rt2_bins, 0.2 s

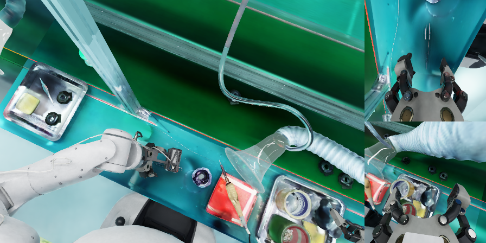R 349 -444 173, 73 32 -61, 38 -92 -2, 121. L 242 123 45, 8 -35 -93, -98 -22 0, 67. Camera 231 25 907, 20 9 -98, 40 -92 0

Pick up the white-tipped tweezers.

0 128 128 128 128 128 128 0 129 126 122 128 130 124 180
